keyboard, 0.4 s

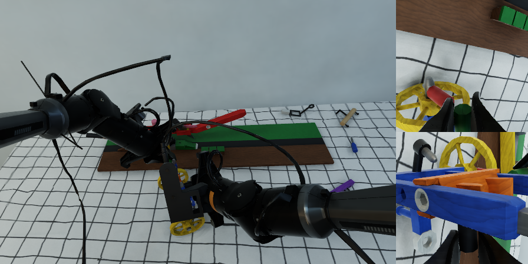R -27 458 313, -40 64 66, -17 -76 63, 14. L -94 448 380, 50 84 20, 81 -54 25, 11. Camera 550, -4 70 72, 100 5 0

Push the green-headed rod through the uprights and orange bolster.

R> r1 x1 L> d4 f1 s11 x11
